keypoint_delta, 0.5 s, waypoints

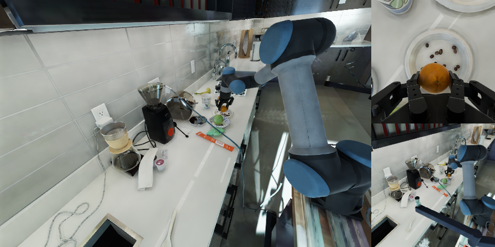R 235 529 985, -3 99 16, 98 0 20, 45. Camera 591, -5 54 84, 100 8 0

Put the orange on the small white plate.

R506532523534500507467500493
